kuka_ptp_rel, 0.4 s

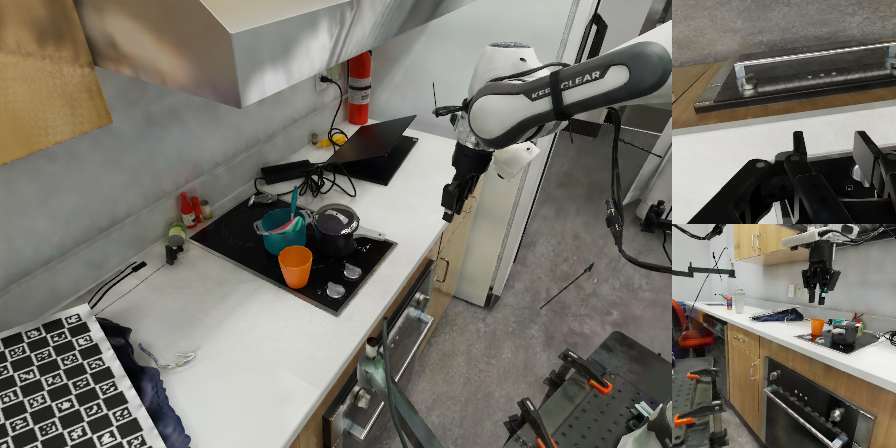R joints 7 -5 -11 -130 4 128 -18, 520 -17 198, 6 8 -100, -22 97 6, 40. Camera 106 634 722, 62 -50 -61, -62 -78 1

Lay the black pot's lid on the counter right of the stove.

PTP_REL {A1 1.42, A2 4.87, A3 1.49, A4 3.52, A5 -1.78, A6 5.29, A7 2.84}
